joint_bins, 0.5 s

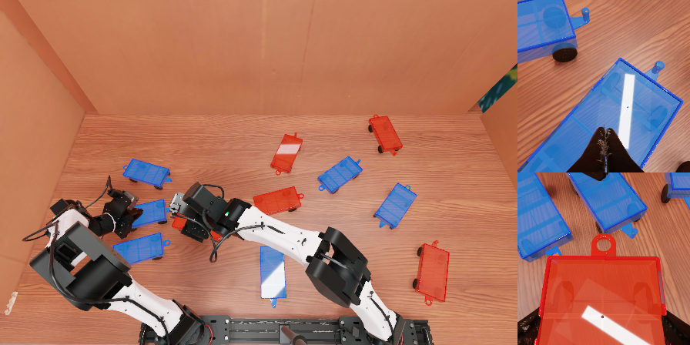R joints 60 129 105 -26 -10 -12, 282 273 115, 17 64 -75, 96 -26 0, 71. L joints 51 115 73 -47 46 87, 322 453 69, 57 -43 -70, -60 -80 1, 0. Camera 17 54 890, 48 2 -88, 1 -100 -2

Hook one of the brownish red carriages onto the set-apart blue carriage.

118 172 182 115 119 119 154 128 129 127 131 128 128 0
